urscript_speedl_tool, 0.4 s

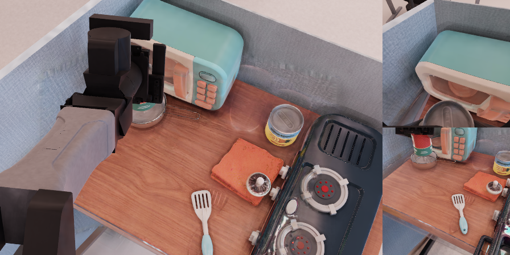R -102 641 426, 10 57 82, 99 0 -13, 66. Camera 749, 0 89 46, 100 0 0

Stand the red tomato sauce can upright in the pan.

speedl(in_tool([-0.052, 0.005, 0.031, 0.00, 0.01, 0.01]), a=5)
rq_move(90)
